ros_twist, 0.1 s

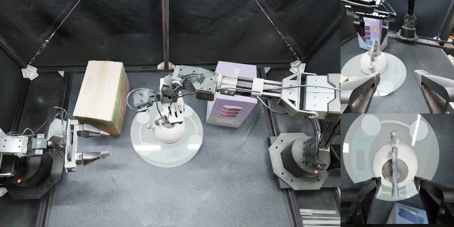R 143 -5 150, -1 14 -99, 98 17 2, 53. L 32 186 192, 8 -96 -28, -98 -12 14, 53. Camera -171 8 851, 41 -2 -91, -3 -100 1

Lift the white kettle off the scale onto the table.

right_twist: {linear: {x: -0.003, y: -0.001, z: -0.001}, angular: {x: 0.00, y: 0.00, z: 0.00}}
right_gripper: {position: 0.053}
left_twist: {linear: {x: 0.000, y: 0.000, z: 0.000}, angular: {x: 0.00, y: 0.00, z: 0.00}}
left_gripper: {position: 0.053}
